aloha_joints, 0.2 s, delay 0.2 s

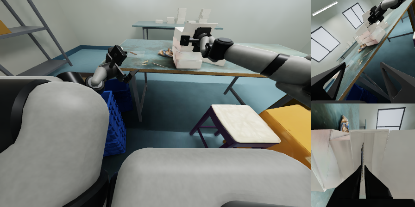R joints -62 47 -50 -103 -17 36 -11, 704 -161 171, 99 9 -14, 14 1 99, 8. L joints -32 101 -40 -138 35 -24 9, 497 171 120, 78 -63 -1, -48 -59 -64, 89. Torso joints 320. Base. Camera 64 62 304, 69 -1 -73, 0 -100 2
[-0.563, 1.766, -0.695, -2.407, 0.608, -0.417, 0.158, 0.99, -1.088, 0.826, -0.869, -1.806, -0.296, 0.632, -0.192, 0.09, 0.320, 0.000, 0.000, 0.000]

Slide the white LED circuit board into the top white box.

[-0.566, 1.766, -0.695, -2.407, 0.611, -0.421, 0.158, 1.00, -1.104, 0.814, -0.867, -1.777, -0.297, 0.618, -0.253, 0.08, 0.320, 0.000, 0.000, -0.001]
